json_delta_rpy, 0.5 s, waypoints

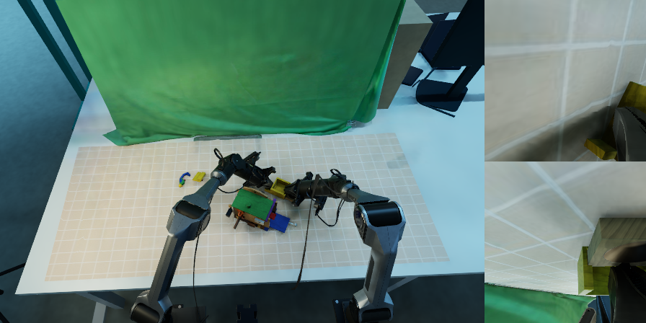R 424 -133 31, 36 62 -70, -87 49 -1, 6. L 457 -68 20, 2 -66 -75, 11 -75 66, 0. Camera -112 33 1027, 56 0 -83, -2 -100 -2

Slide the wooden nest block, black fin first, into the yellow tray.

{"right": {"position": {"x": 13.3, "y": 24.1, "z": -0.7}, "rotation": {"roll": -0.2, "pitch": 0.0, "yaw": -0.5}, "grip": 0.00}, "left": {"position": {"x": -0.2, "y": 0.7, "z": -0.2}, "rotation": {"roll": 0.1, "pitch": 0.0, "yaw": -0.1}}}
